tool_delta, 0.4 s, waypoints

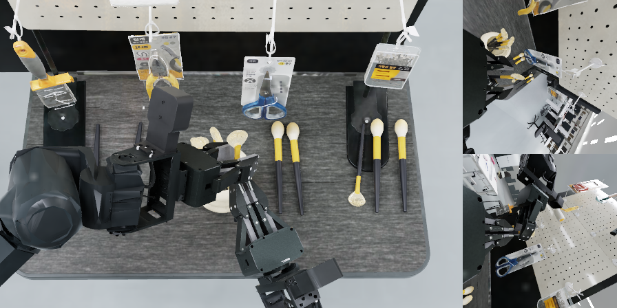R 16 890 320, -39 -25 88, 84 30 46, 7. L 10 859 357, 69 56 46, 71 -38 -59, 36. Camera 1143, 0 92 39, 100 0 0

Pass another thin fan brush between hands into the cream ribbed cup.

R500500500500499500493 L502499501500500500464
